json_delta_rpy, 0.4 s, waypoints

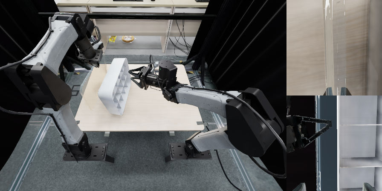R 316 29 252, 43 89 -13, -2 -13 -99, 45. L 402 231 242, 25 0 -97, -15 -99 -4, 8. Camera -83 -15 647, 57 -2 -82, -1 -100 1

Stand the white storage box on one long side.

{"right": {"position": {"x": -4.0, "y": -3.0, "z": -4.7}, "rotation": {"roll": -0.5, "pitch": 1.4, "yaw": 0.6}, "grip": 0.47}, "left": {"position": {"x": 0.0, "y": 0.2, "z": 0.0}, "grip": 0.00}}
